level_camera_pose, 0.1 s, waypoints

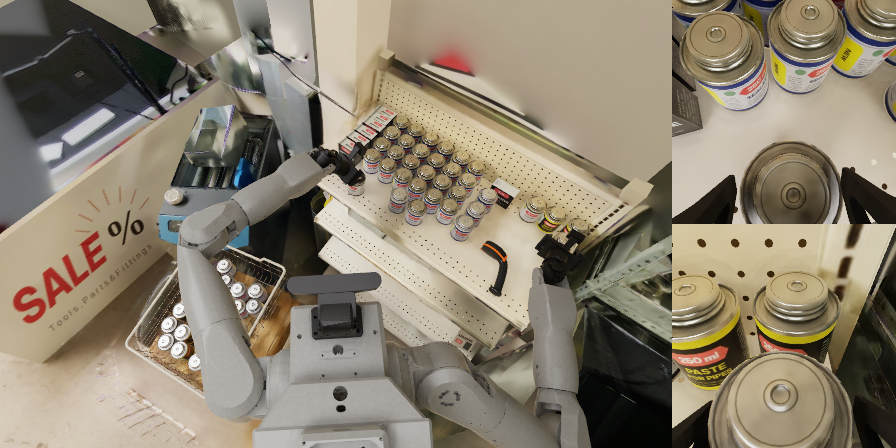R 732 1139 566, 60 40 69, 76 0 -65, 84. L 49 1101 845, 55 77 33, 55 -3 -84, 64. Camera 1197, -2 87 50, 100 2 0
R683785391560540569576500435084 L512775461555577533555497416064

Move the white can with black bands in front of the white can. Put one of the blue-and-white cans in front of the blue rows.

R683785392559542570577500436090 L512776461554578532555496416069
